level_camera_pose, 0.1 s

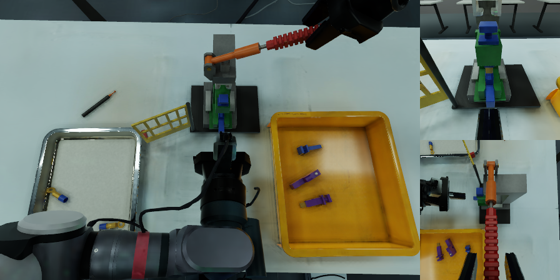R 160 284 261, -40 92 0, 1 1 100, 31. L 31 519 149, 1 37 93, 100 0 -1, 0. Camera 612, 1 96 29, 100 -1 0
R540571315460592500501501600031 L508630287501537593600500499000

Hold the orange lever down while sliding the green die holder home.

R539573315460591500501501600028
